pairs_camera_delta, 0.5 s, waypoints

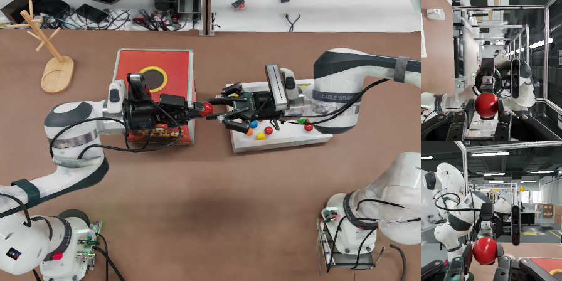R -1 -78 631, -99 8 -6, -10 -92 38, 35. L -28 -75 628, 99 -9 5, 1 -38 -92, 34. Camera 1027, 2 -38 -92

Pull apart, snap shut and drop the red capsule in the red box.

R: position x=+3 y=+0 z=+0 rotation rx=+0.0 ry=+0.2 rz=+0.4 grip=-35 | L: position x=+1 y=+1 z=+0 rotation rx=+0.0 ry=-0.1 rz=+0.1 grip=-34
